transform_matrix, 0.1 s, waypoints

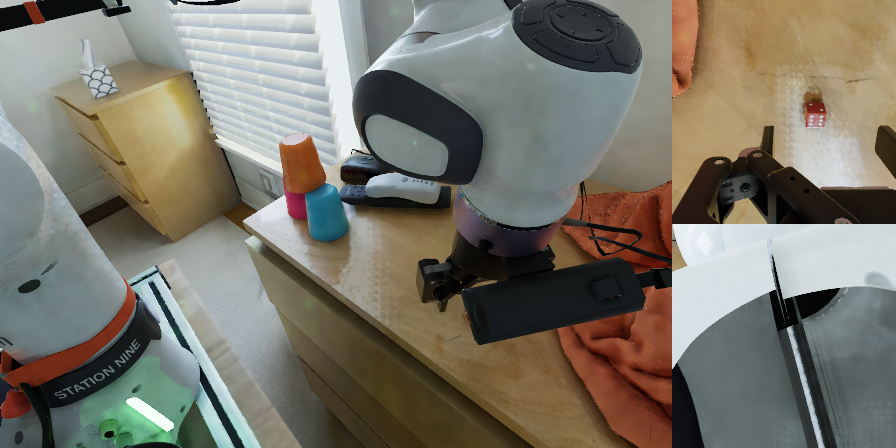R 379 -200 39, 13 22 -97, -86 52 0, 76. Camera 98 -380 438, 40 67 -62, 78 -61 -16
matrix: -0.502 -0.855 0.130 0.379 -0.826 0.518 0.222 -0.200 -0.257 0.004 -0.966 0.039; gripper: 0.076

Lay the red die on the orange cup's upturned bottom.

matrix: -0.506 -0.852 0.134 0.382 -0.823 0.524 0.221 -0.206 -0.258 0.001 -0.966 0.025
